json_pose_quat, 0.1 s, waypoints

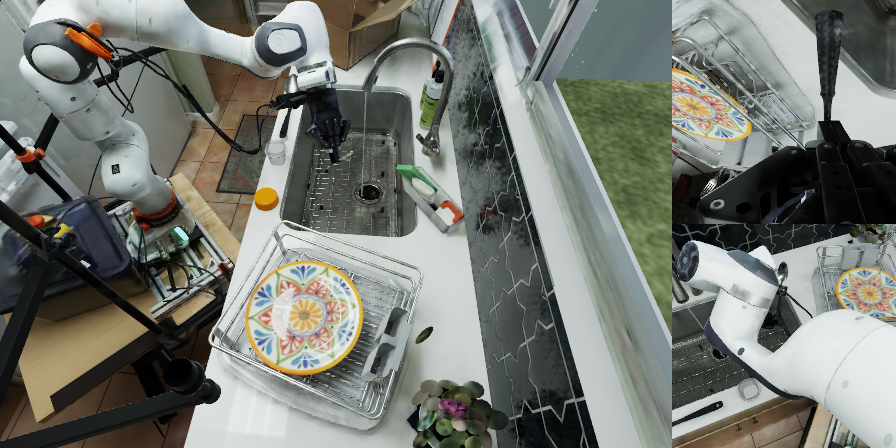R 391 405 217, 59 -22 -78, 6 97 -23, 5. Camera 889 0 849, -44 36 -82, 64 77 -1
{"arm": {"position": [0.391, 0.405, 0.217], "rotation": [0.310, -0.007, 0.943, -0.119], "gripper": 0.005}}

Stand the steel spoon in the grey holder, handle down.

{"arm": {"position": [0.428, 0.381, 0.236], "rotation": [0.337, 0.046, 0.932, -0.129], "gripper": 0.000}}
